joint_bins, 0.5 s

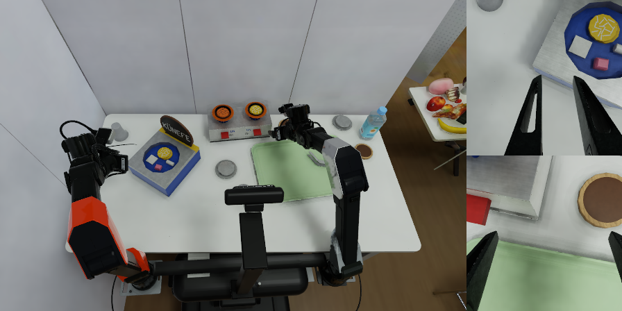R joints 17 122 -88 9 3 1, 497 -172 84, 67 25 -70, 30 -95 -5, 92. L joints 23 79 -68 33 -23 21, 302 384 195, 70 -9 -71, -13 -99 1, 25. Camera -169 40 955, 53 -2 -85, -1 -100 1

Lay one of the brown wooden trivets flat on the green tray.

114 143 98 159 123 125 250 128 128 128 128 128 128 72
